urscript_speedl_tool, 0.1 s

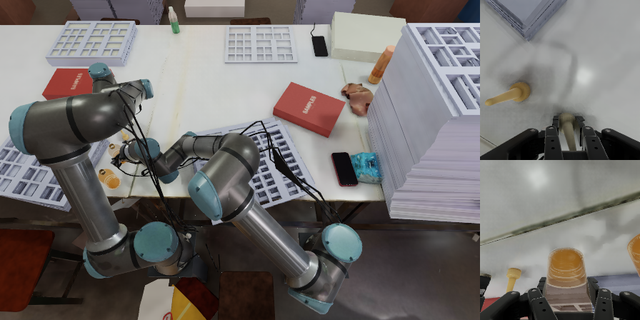R -536 929 576, -69 64 32, -42 0 -91, 59. L -548 962 783, 0 100 0, -49 0 87, 26. Camera 984, -1 86 51, 100 1 0

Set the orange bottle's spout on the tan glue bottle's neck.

speedl(in_tool([0.000, 0.000, 0.000, 0.00, 0.00, 0.00]), a=5) # right
rq_move(196) # right
speedl(in_tool([0.000, 0.003, -0.065, 0.00, 0.00, 0.00]), a=5) # left
rq_move(255) # left
